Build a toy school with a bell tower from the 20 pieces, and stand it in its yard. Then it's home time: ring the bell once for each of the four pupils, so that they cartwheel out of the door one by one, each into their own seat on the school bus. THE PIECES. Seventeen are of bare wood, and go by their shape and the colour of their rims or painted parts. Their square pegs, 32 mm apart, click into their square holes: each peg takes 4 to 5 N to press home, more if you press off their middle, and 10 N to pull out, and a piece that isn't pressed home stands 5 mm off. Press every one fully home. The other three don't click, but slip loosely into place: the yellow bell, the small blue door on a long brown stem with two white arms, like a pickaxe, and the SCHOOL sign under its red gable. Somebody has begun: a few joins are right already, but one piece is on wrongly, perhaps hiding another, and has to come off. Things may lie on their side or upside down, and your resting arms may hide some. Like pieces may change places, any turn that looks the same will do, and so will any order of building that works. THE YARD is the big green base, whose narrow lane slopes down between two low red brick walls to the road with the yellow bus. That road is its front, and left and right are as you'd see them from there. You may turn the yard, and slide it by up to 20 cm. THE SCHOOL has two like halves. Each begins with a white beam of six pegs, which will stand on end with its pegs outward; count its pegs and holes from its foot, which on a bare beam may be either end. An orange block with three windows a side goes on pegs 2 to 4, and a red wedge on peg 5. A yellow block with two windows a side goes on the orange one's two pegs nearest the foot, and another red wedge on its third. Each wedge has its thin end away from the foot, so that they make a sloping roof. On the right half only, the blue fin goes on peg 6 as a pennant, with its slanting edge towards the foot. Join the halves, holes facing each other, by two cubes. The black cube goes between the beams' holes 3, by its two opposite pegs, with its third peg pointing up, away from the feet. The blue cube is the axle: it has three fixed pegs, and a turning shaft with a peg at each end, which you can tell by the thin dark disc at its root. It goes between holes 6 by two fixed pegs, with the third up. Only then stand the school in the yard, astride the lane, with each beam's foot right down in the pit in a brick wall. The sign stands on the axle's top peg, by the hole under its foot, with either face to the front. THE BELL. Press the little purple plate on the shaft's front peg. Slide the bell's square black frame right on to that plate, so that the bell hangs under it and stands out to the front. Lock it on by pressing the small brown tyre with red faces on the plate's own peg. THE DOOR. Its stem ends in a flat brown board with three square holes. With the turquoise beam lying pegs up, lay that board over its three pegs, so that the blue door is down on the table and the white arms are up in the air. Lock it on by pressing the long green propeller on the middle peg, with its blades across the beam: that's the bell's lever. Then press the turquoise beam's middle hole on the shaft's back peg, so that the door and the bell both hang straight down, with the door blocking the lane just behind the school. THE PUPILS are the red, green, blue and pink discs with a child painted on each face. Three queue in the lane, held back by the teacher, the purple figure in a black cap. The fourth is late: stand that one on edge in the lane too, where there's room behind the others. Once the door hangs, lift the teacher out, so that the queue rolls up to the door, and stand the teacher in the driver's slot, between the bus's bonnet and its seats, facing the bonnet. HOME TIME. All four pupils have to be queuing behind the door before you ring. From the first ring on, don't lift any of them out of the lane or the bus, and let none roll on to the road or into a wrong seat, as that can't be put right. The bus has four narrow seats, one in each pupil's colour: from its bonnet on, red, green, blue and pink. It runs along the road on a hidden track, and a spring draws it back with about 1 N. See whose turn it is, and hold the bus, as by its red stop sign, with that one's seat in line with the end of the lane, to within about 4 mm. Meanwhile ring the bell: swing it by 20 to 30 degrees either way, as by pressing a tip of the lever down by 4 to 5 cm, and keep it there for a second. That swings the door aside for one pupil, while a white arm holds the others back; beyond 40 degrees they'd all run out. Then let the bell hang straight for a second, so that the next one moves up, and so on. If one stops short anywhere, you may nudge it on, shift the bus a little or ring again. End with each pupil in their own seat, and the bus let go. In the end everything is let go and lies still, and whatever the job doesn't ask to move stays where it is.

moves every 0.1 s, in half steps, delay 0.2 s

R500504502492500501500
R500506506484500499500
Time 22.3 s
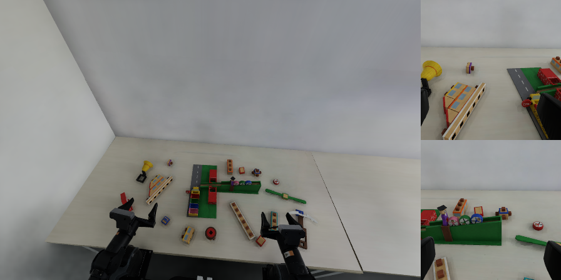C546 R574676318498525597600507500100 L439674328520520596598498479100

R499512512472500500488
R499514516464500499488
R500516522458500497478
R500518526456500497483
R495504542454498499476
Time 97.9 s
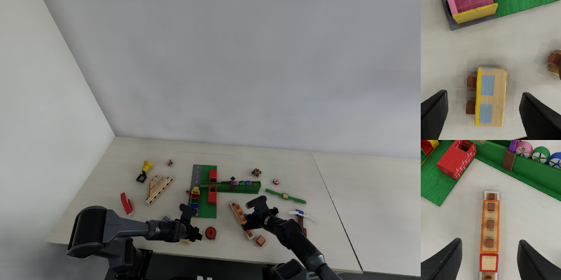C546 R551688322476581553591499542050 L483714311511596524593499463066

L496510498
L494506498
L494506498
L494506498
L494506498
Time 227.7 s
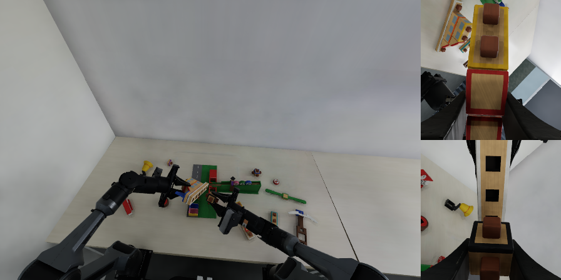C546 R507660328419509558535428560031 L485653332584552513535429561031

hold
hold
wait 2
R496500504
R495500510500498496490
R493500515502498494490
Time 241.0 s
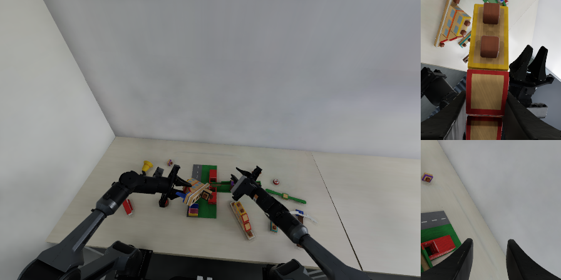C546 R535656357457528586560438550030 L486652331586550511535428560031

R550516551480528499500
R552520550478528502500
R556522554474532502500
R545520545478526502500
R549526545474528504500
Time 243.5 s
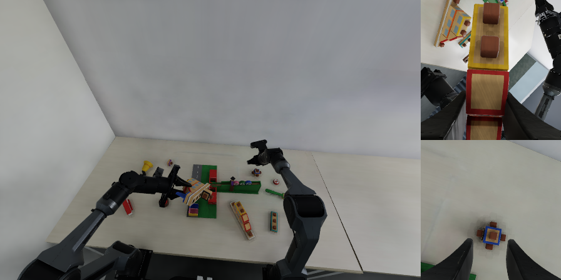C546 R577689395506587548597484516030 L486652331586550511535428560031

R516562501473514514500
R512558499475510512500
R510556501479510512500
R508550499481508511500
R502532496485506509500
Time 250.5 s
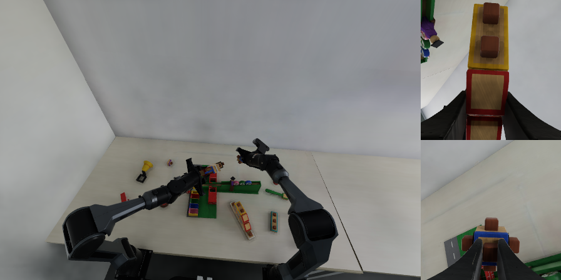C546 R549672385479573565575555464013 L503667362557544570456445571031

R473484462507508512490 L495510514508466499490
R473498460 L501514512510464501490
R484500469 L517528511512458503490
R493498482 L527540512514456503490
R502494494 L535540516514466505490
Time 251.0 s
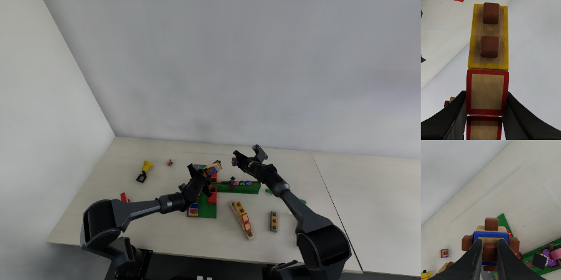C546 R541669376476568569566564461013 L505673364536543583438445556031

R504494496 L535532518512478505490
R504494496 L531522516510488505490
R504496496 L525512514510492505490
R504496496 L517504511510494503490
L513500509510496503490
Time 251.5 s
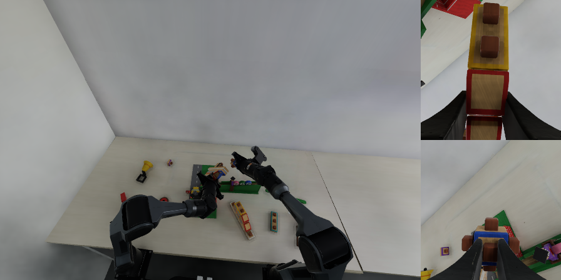C546 R541669376476567570566564461013 L512684366521542588432441544031

L511498509510496503490
L511496507510498503490
L509496507510498503490
L507494508508498503490
L507494508510498503490
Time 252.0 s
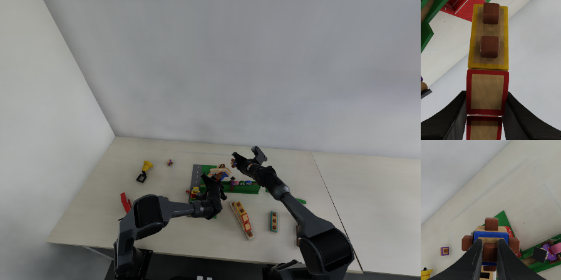C546 R541669376476567570567564462013 L515688367519542589432440543031

L506492506510498503490
L502488504510498503490
L500484504510500503490
L498480504508500503490
L498480504508500503490
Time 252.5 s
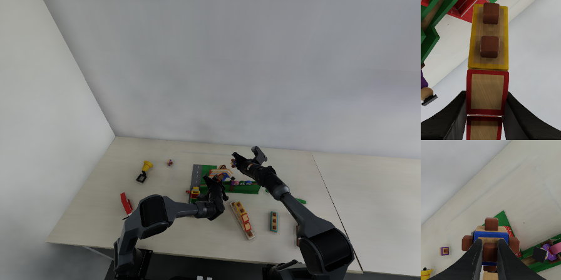C546 R541669376476567570567564462013 L517690367518541589432440542031

L498480504508500503490
L498482504510500503490
L498484504508500503490
L500486504506502502490
L500492502
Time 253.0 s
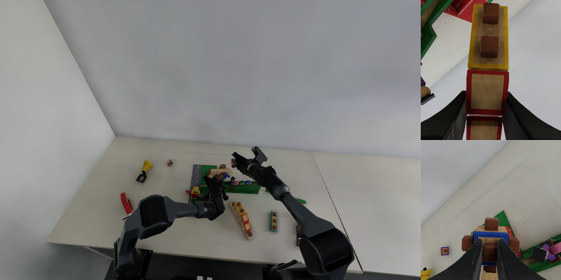C546 R541669376476567570567564462013 L517689367517540590432438540031

L500494500
hold
hold
hold
hold
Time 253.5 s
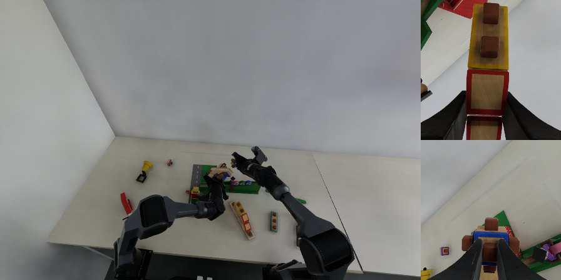C546 R541669376476567570567564462013 L517688368518538591433437539031

hold
hold
hold
hold
hold
hold
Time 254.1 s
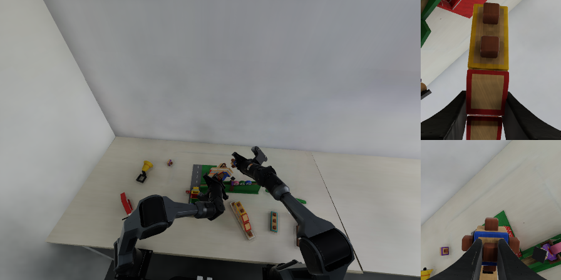C546 R541669376476567570567564462013 L517688368518538591433437540031

R494502496
R489502493498498500490
R487502491
R489502491
R491504491
R493506490
R493506490
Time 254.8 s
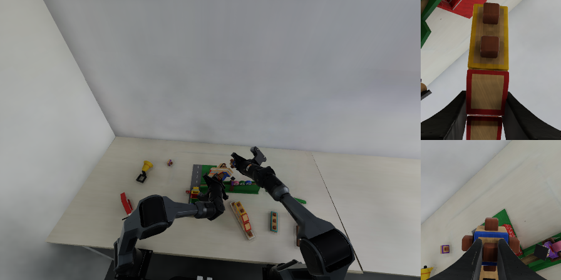C546 R540668375476567570567564463013 L517688368518538591433437539031

R493504492
R496502496
R498502496
hold
hold
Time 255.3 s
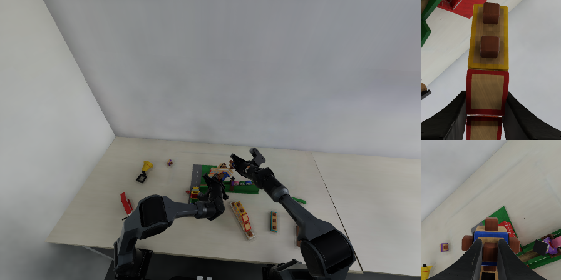C546 R539669374476567570567563462013 L517688368518538591433437539031

hold
hold
hold
hold
R498500498
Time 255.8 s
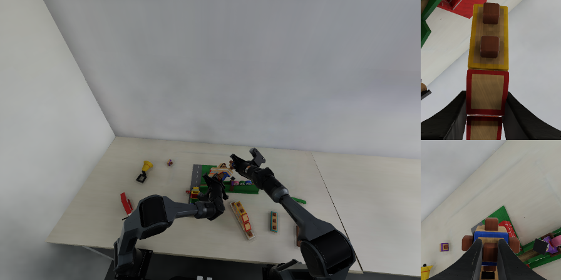C546 R539669373476567570567564462013 L517688368518538591433437539031

R494500496
R494500496
R496502494
R498502494
R498502494
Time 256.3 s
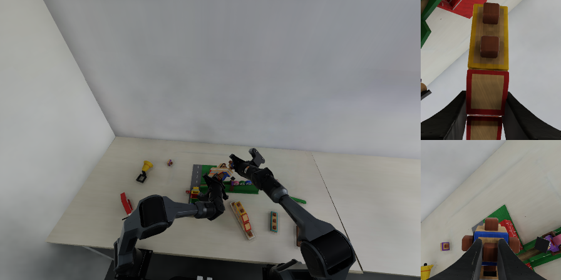C546 R538669373476567570567564462013 L517688368518538591433437539031

R496500494
R496502494
R496502494
R496502496
R496502496
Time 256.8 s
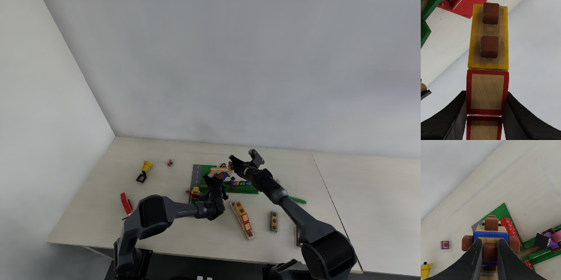C546 R537669371476568570567564462013 L517688368518538591433437539031

R496502496
R498502496
hold
hold
hold
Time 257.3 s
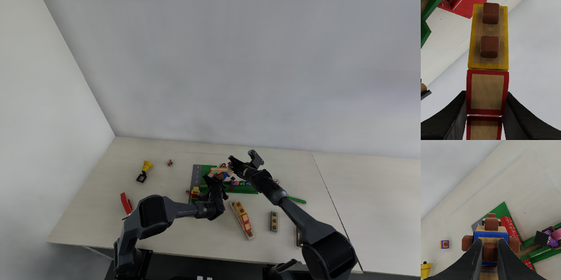C546 R537669371476567570567564462013 L517688368518538591433437539031

R496504496498498500509 L500500502
R494506494 L502498502
R493508490496498500500 L502496502
R491510489 L504496502
R487512487494498500500 L504494504
R487514485494498500500 L504492504502500500490
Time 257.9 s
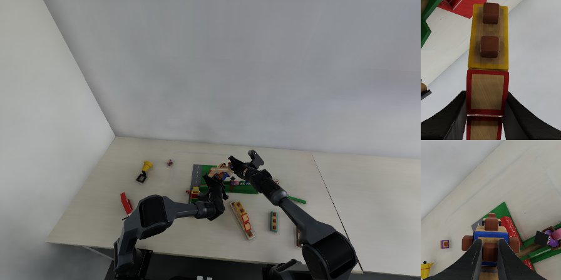C546 R537669371476567570567564462013 L517688367518538591433437540031

R485516485492498501500 L506492506
R483518483492498501500 L506490506502502498490
R485516483492498501500 L506490506
R485516485492498501500 L506490506
R487516485492496501500 L506490504
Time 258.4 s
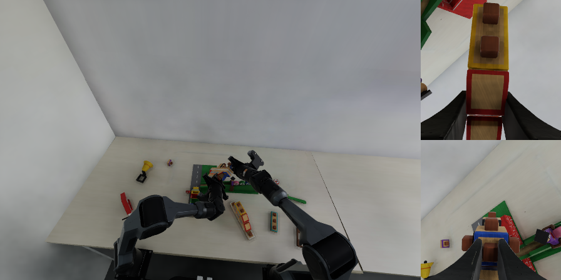C546 R536670370476567570566564461013 L517688368518538591433437539031

R489516485492496501500 L506490506
R489516485494496498500 L506490504
R491516487494498498500 L506492504
R491516489494498498500 L506492502
R491514489494498498500 L506492502
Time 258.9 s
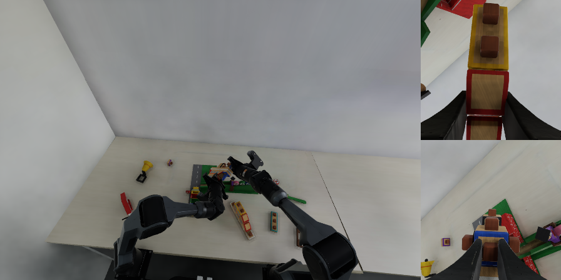C546 R536670370475568569566564461013 L517688368518538591433437539031

R493514490494498498500 L506492502
R493514490 L506492502
R495512492 L506492502
R493512492 L506492502
R493512492 L504494502
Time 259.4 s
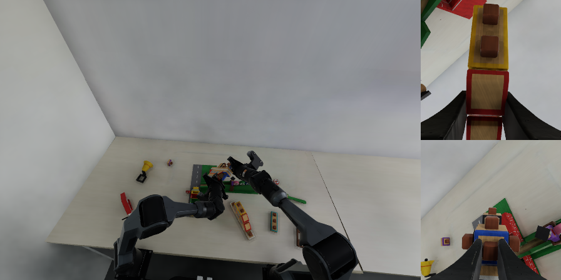C546 R535669370475568569567564462013 L517688368518538591433438540031

R493512492 L504494500
R493512492 L504494500
R493512492 L504494500
R493512492 L504494500
R495512492 L504494500
R495512492 L504496500
R493514492 L504496500
R493514492 L502496500
R493514492 L502496500
R495514492 L502498500
R495514492 L502498500
R495514492 L502498500
R496510494
R498506496498500500500
R498502498 L500500500
R498498500500500502500 L498500500
R500500502
R502502504
R502502504 L498502498
R504500506 L498502498
R504502506 L498502498
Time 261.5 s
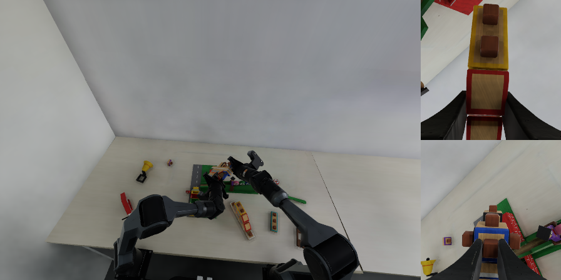C546 R535669369474567569566564462013 L517687368518538591433438540031

R504502506 L496502498
R504500506 L496502498
R504500506
R504500506
R504502506 L498504498
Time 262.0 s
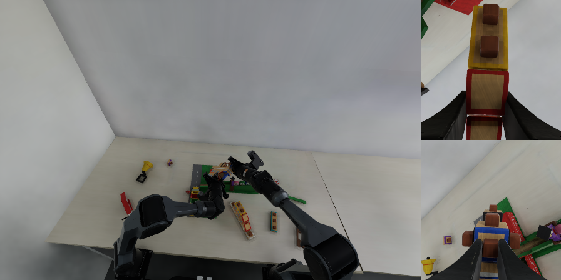C546 R535669369474567569566565462013 L517687369518538591433438539031

R504502506 L498504498
R504502506 L498504498
R504502504 L498504498
R504502504 L498504498
R504502504
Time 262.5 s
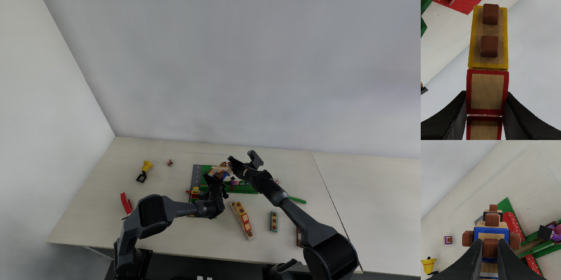C546 R535669370474567569566565462013 L517687369518537591432438539031

R504502504
R504500502
R504500502
hold
R502500500
R500500500 L500500500
R498500498
R498500498498498500500 L500498498
R496500498500498500514
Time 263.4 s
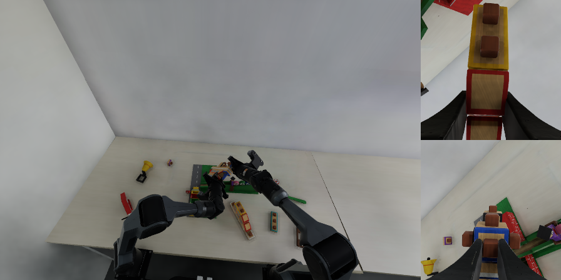C546 R535669370474568569566565461013 L517687369519538591433437540031

R498500498500498500514
R498500498500500500508
hold
hold
hold
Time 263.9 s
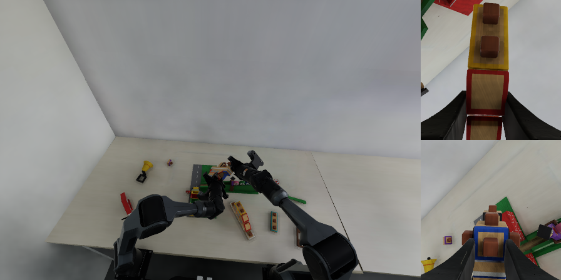C546 R535669370474568569565565461026 L517687368518538591433437540031

R502498502
R505496508
R504496506
R502498506
R502498506
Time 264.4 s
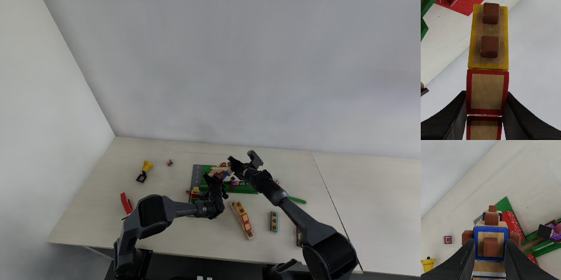C546 R535669370473568568566564462026 L517687368518538591432438540031

R502496506
R504496506
R504498506
R502498504
R502496504
R502496504
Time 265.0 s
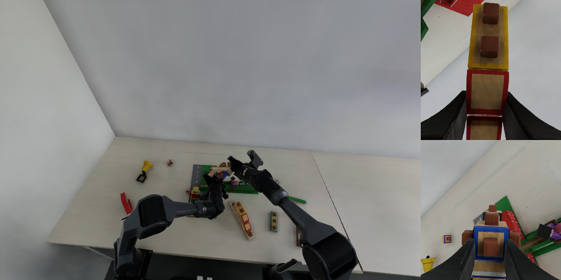C546 R535669370473568568566564462026 L517687368518538591433438540031

R502498504
R502498502
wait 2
R509482485
R516468467
R522476446497492490500
R525490430495484480500 L494508504
R521516428492474472508 L488518507
R521536428492470467508 L486518507
R519550430489466465510 L485518509
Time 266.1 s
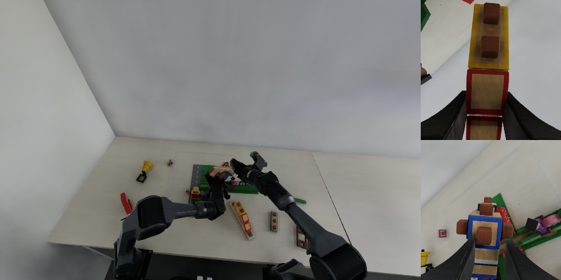C546 R539667362475572565573558465030 L520684367521536591433438540031

R517548435492464467507 L490516505
R516544437492462469508 L494516500
R513542435492462469505 L496512498
R513542435492460471500 L498508498
R515542435490460471500
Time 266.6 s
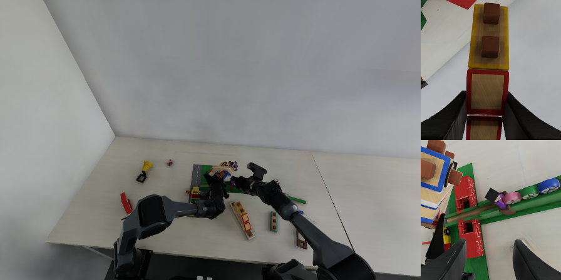C546 R544680349480583552591535480043 L518686368519537591432438540031

R515542433490458473500
R513542433490458475500
R513542431490456477500
R513542431490456477500
R513544431488456477500
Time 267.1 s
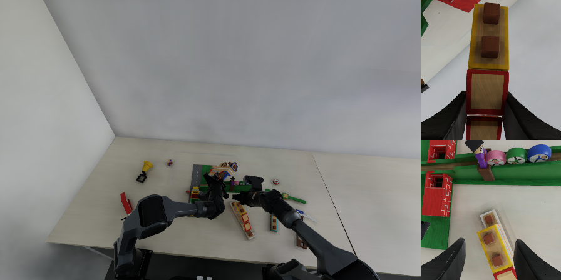C546 R548691337485591539599515504043 L518686368519537591433438540031

R513542433488458479500
R509526453493470486500
R507522459495472490500
R505522464495474492500
R505522464495474492500
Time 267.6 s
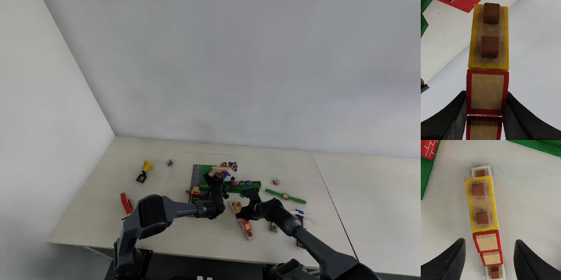C546 R552699326489595528596503527043 L518686368519537591433438540031

R502516472496480494500
R499516484500486498500
R495516492500492500500
R494516496
R492516499
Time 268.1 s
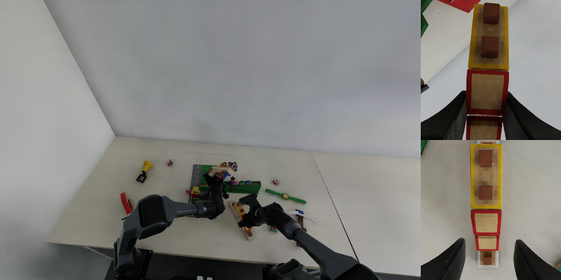C546 R553704320491597522592500538043 L518686368519537591433438540031

R492514501504496502500
R492514501
R492512501502494500500
R494508500
R494502500
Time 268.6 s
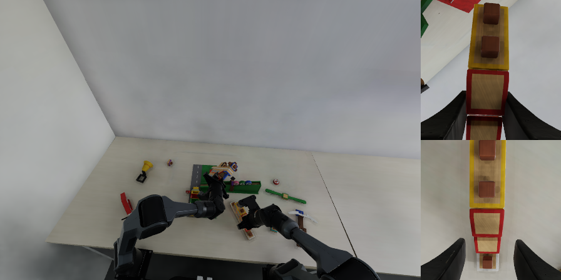C546 R553708320491597522592500539043 L518686368519537591433438540031

R494498500
R494498498
R494498498
R494498500
R494496500
R496496500
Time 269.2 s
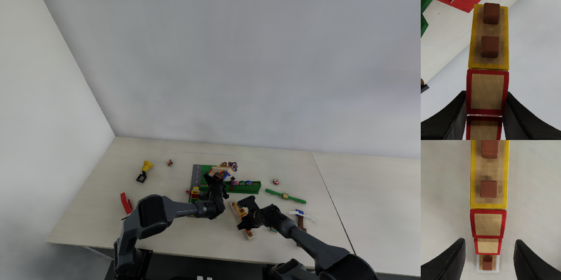C546 R553709320491597521591500540043 L518686368519537591433438540031

hold
hold
hold
hold
hold
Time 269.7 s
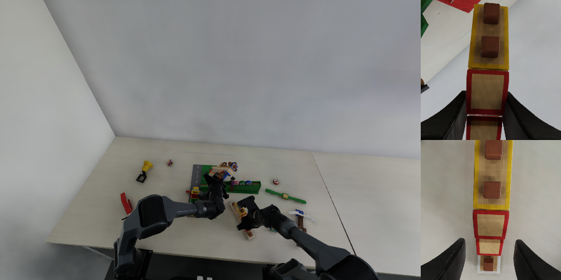C546 R552708320490597522591500541043 L518686368519537591433438540031

hold
R496514504502500502500
R495526508
R493538511
R495542510
R497532508
R496528506
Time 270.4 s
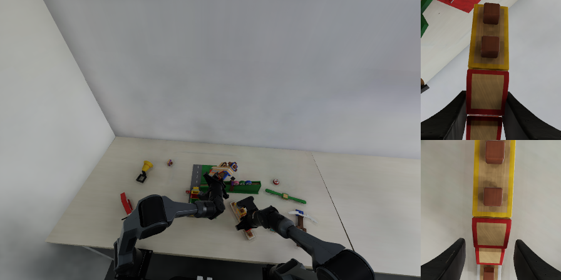C546 R551713322489597524591500541043 L518686368519537591433438540031

R496526504
R498524502
R498524502
R500520502
R500520502
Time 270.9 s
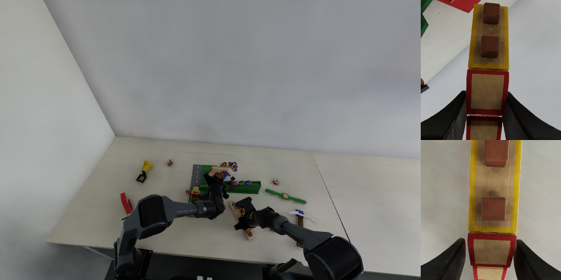C546 R551717323489596524591500541043 L518686368519537591433438540031

R500520502
R500518500
R500512498498500500460
R502508498498500500460
R502508498498500500470
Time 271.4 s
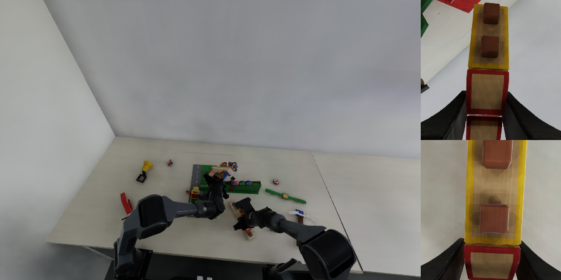C546 R550719324489596524591500541031 L518686368519537591433438540031

R502508498498500498470
R502506498498500498470
R502506498
R502508498
R502506498
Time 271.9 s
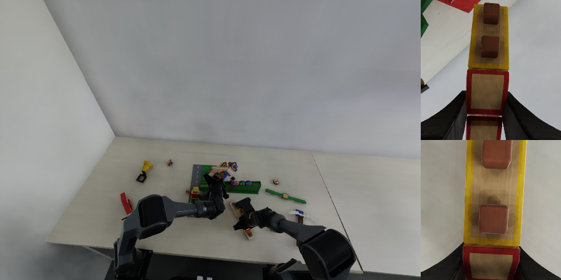C546 R550719324488596524591500541031 L518686368519537591433438540031

R502506498
R502506498
R502506498
R502506498
R502506498
R502506498
R502506498
R502506498
R502506498
R502506498
R502482498 L482486507502502498490
R500458496 L467472514
R496438496494510506490 L442452524506502496490
R490424503497520514490 L426434531508502493490
R484434507497526518490 L420432528508502495490
R484446507495530520490 L423440521508502495490
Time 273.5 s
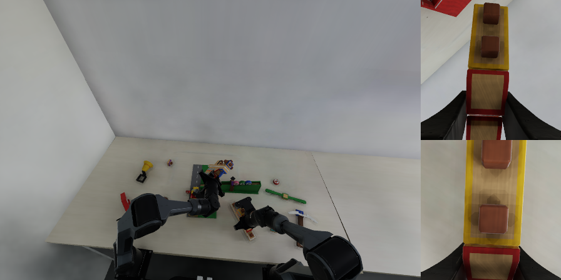C546 R550713323488597522592503539031 L509682371519536591432437538031

R484456505495530520490 L431448513506504498490
R482456505496530522490 L432454507506504498490
R480456507496530524490 L428456503506504498490
R480456507496528524490 L428458501506504498490
R478454508496528524490 L426462497506506500490
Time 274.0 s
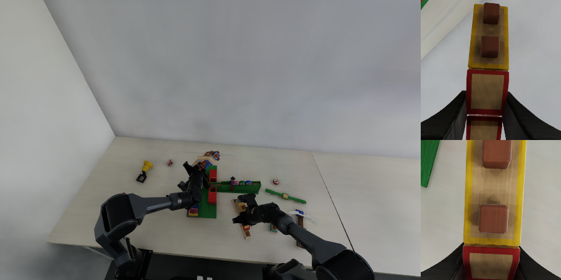C546 R547706323480596521597516520031 L492671374519532593431437536031

R476452508496526524490 L425466491506506500490
R476450508496526526490 L427468487504506502490
R476448508496526526490 L428474477502510504490
R474448508496524528490 L430478469498516506490
R474448508496524526490 L433482465499518510490
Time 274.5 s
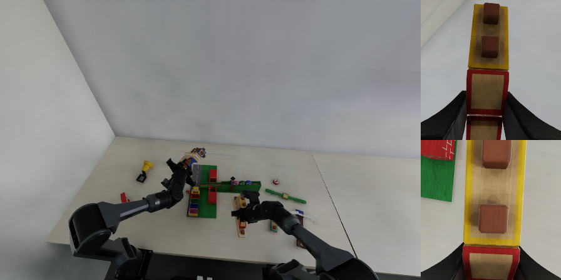C546 R543700323469593521595531502031 L475665373521529593432436535031

R471438508496526532490 L450484451497528514490
R467428508495528536490 L464486440495536516490
R463420511495530540490 L489484437495544518490
R459416511493530543490 L510482437497548516490
R459410509493528545490 L528476440503550514490
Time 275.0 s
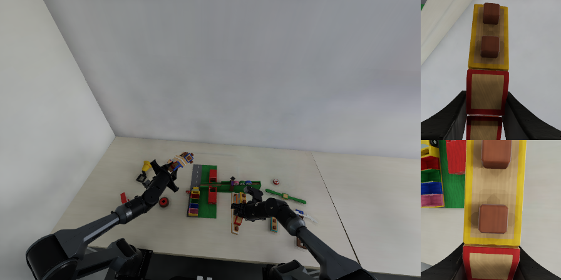C546 R537691324455586523585549483031 L463662363535534587444432548031

R461404509495526546490 L536470441505548510490
R460398507495522548490 L540464441511548509490
R460394507495520548490 L542456441515548507490
R462390505497518548490 L540448441518546505490
R462388503497516548490 L540442441520544501490
